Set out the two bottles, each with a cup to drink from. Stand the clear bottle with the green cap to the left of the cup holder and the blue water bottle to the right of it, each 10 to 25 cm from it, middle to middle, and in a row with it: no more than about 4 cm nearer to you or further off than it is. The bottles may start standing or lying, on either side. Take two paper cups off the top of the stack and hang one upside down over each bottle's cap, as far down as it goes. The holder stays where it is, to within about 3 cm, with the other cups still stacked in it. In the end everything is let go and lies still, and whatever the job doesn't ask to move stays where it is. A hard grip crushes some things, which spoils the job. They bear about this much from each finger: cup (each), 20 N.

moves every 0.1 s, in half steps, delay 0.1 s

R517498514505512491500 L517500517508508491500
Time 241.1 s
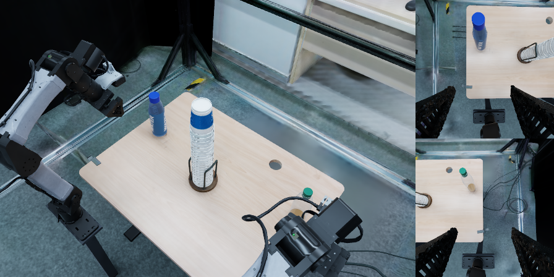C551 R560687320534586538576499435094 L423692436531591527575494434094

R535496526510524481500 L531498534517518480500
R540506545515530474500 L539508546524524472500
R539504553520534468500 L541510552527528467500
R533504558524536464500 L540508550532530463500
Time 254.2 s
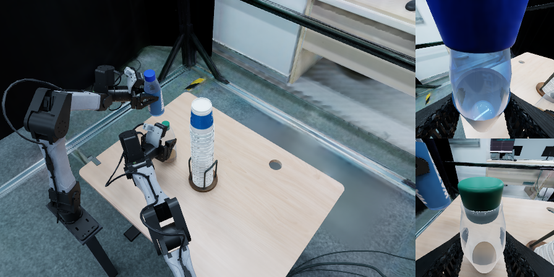C551 R468736443552528581585495447057 L453716483594523525525503403061

R515456503513508503490
R515456503513508503490
R515456503513508503490
R513460503511508501490
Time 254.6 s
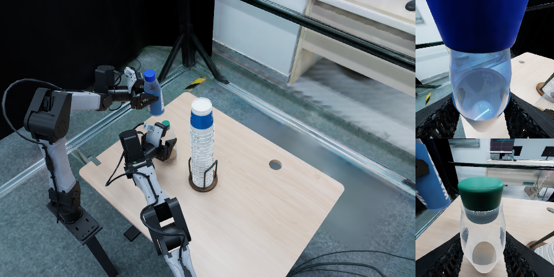C551 R469734444553527581584496446057 L453716483594523525525503403061

R510466499511506501490
R504470499508504501490
R502480499506502500490
R500484497
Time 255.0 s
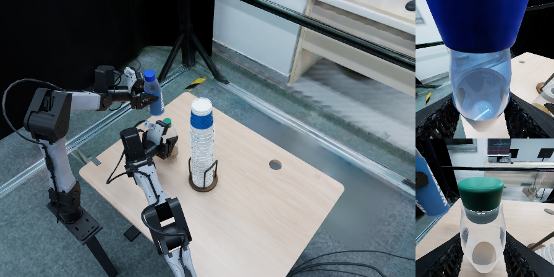C551 R470732444555524580583498444057 L453716483594523525525503403061

R499486498
R499488498
R499490498
R499490498
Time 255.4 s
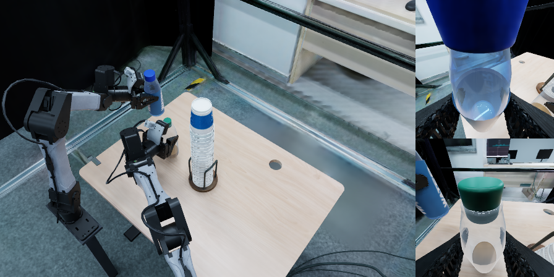C551 R470731444555523580583498444057 L453716483594523525525503403061

R499492498
R499492498
R499492498
R499492498
R499490498
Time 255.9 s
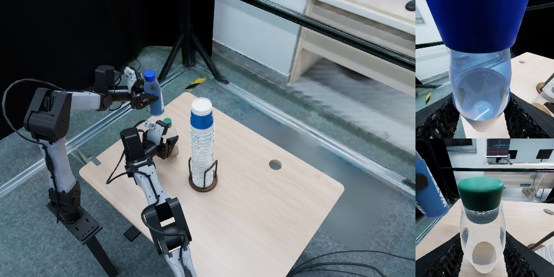C551 R470732444555524580583498444057 L453716483594523525525503403061

R499490498
R497488500
R497492500
hold
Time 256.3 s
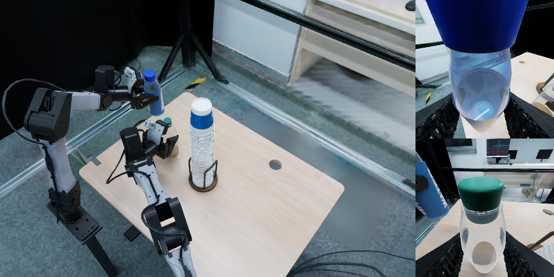C551 R470731444555523580583498444057 L453716483594523525525503403061

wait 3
R498512501
R501522502504500502490
R503526503
R501530502
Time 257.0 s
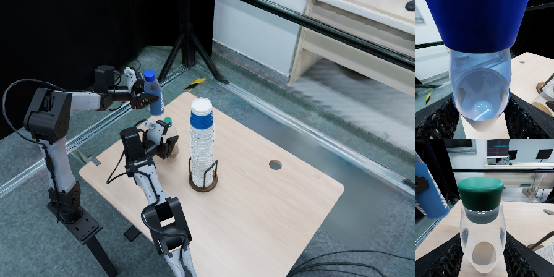C551 R470732444555523580583499444057 L453716483594523525525503403061

R500524503501500502490
R500524503
R500526503
R500530503
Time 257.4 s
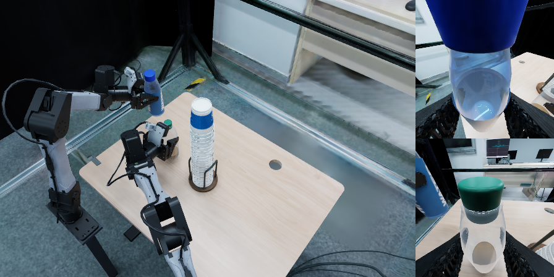C551 R470733444555522581583500444057 L453716483594523525525503403061

R501532502
R501536502
R501538502
R501534502
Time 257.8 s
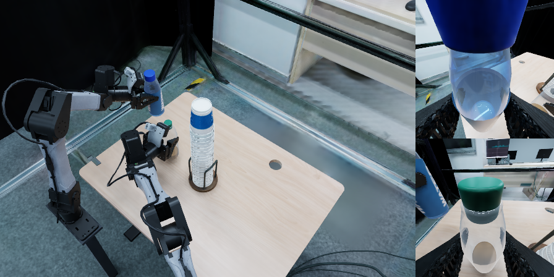C551 R470733444555522581583500444057 L453716483594523525525503403061

R501532502496500498517
R501534502496500498517
R493530482497502500531
R485532463493506498519
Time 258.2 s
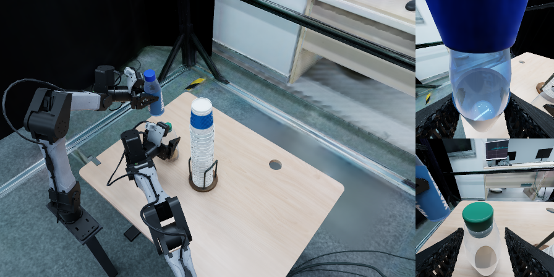C551 R470731444555520581582504443081 L453716483594523525525503403061

R468532443490500498513
R446526433489494499500
R444528443489490499500
R460514443489488499500 L496504485495496504490
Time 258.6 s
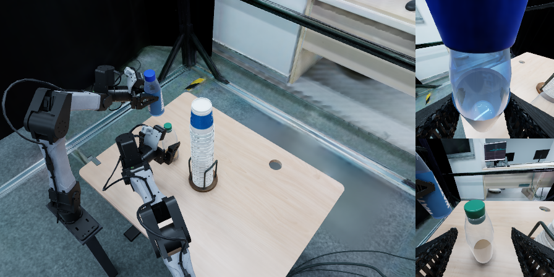C551 R464726435553520582583505445094 L453717483594523525525503403061

R484510438485488497500 L488508471494492508490
R497508432479488494500 L484510459492488512490
R505492438483486496500 L479494437493488514490
R508488444483484496500 L480468426500488513490
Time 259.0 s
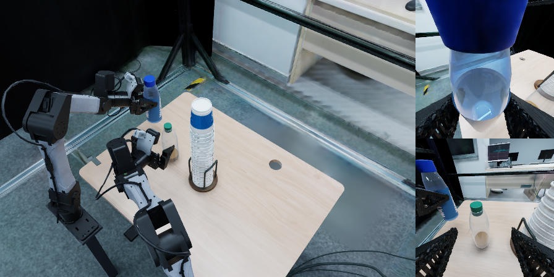C551 R466718426552520583585504447094 L450724478591531528531495405061

R505496444482482494500 L481456415505490512490
R495520463479482494500 L489460437506494508490
R497524466478480492500 L486472436505494509490
R499524464477478491500 L483484433502492512490
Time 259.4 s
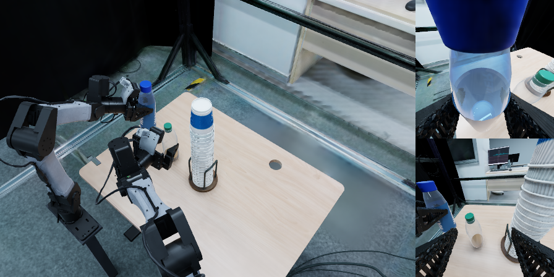C551 R469707417548520586587506451094 L447719466587536532536496407061

R507518455474478488500 L479488416497490513490
R503520469478482490500 L487482432501492510490
R507516471478480490500 L490478438502490509490
R511522470476478487500 L489484437502486509490
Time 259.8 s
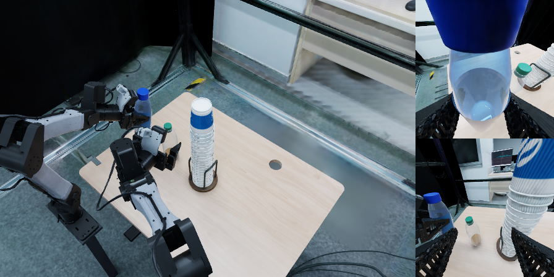C551 R472697412543518588589507455094 L446718456584541535539498408061

R517522465473474483500 L483490423498484510490
R512530477476480487500 L487488443498486507490
R514524483476478487494 L493482451501484504490
R516528484474474485494 L500482453504482502490
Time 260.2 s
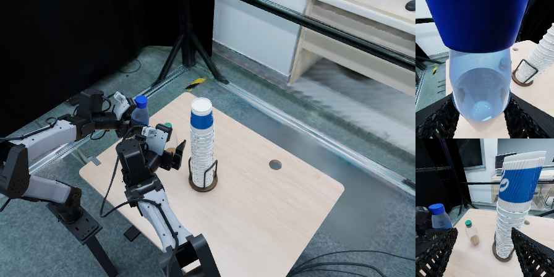C551 R476686405537516592592507462090 L445717444580545539544499410061

R523526481472470482500 L504482439504480502490
R530514486476470484500 L515476437506482498490
R529510491479470484500 L523474447506482495490
R526516499477468485500 L528476456508480494490
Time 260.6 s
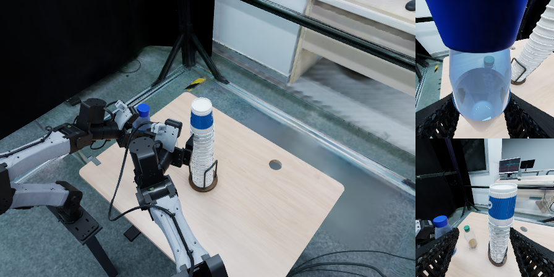C551 R484675401531512594594507468088 L449716433579546540545500411061

R506548508473472483500 L515480480506480495490
R507552515472474485493 L519478482506478492490
R510548521474474485493 L528472477508478488490
R516544523476476487500 L531468474510480487490
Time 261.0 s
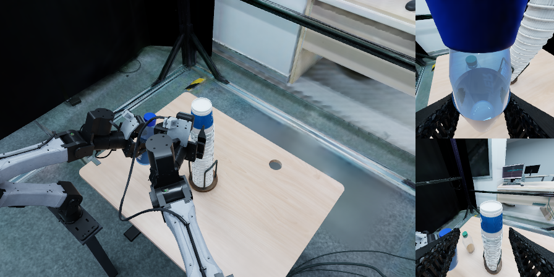C551 R492668401525509596597504475082 L456718422577549540546500411061

R518534521478480490500 L540464467509482482490
R510530521481484493500 L542458475510478478490
R505528522482486494500 L549458477509476477490
R497538521482486494500 L556462474509478477490
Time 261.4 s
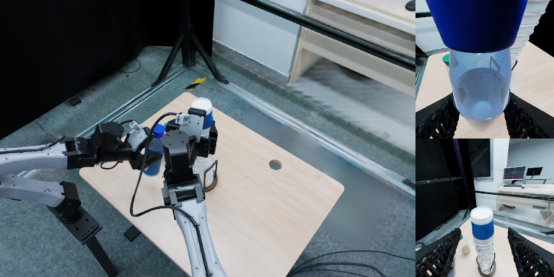C551 R497664401523508597597503476082 L462719413578549539545500411061

R490546519479488494500 L558462475508476475490
R483552520479488494500 L560456475508476472490
R481554521478488495500 L549444493507476471490
R481556521479488497500 L552436493507476468490
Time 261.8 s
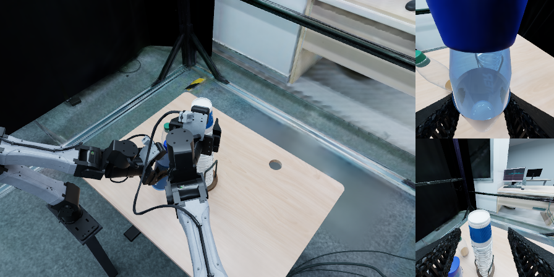C551 R498663401523507597597503477082 L470725402577551539545501410061

R483556520479488497500 L561430488507476468490
R485554520481490495500 L576428478509478467490
R490550519483494496500 L565424482506482466490
R491542518486496496500 L566426489506480466490
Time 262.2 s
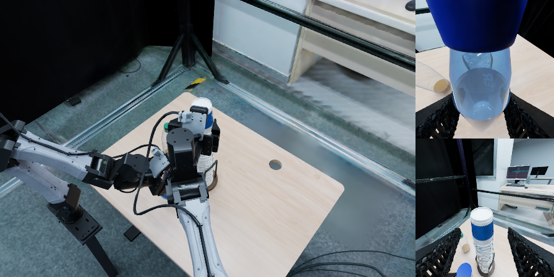C551 R496667402518513597598500482082 L479726394577550540545501411061

R495532512490498498500 L572430492507478468490
R500516506 L585438486508478470490
L568438490507480471490
R503494500 L570438496507480471490
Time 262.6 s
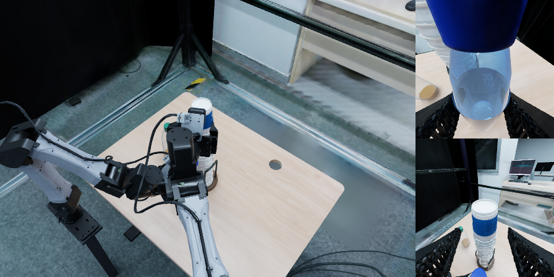C551 R496671403517517597598499483082 L488728389577548542546502411061

R503494500 L578436505508478470490
R502496499 L593440505510476471490
R502494499 L600440507510476471490
R502496499 L600438513510476471490
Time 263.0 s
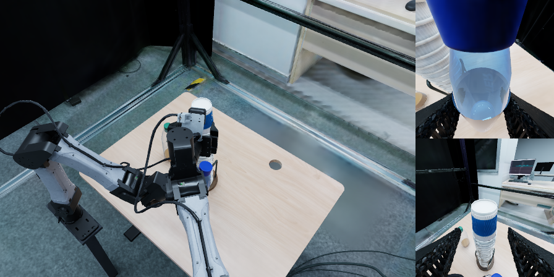C551 R496671403517517597598499483082 L500729387577545545549503413061

R502494499 L596436521508476470490
R500496500 L594438528508474470490
R500496500 L591442534510474471490
R500496500 L585446533511474473490
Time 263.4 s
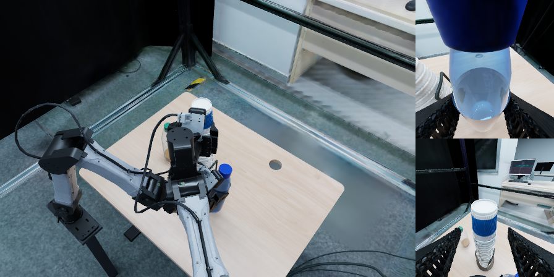C551 R496671403517517597598499483082 L516728386577541549553502415061

R500496500 L571454537510472471490
R500496500 L555458540511470473490
R500496500 L542462541509472474490
L532458538508474475490
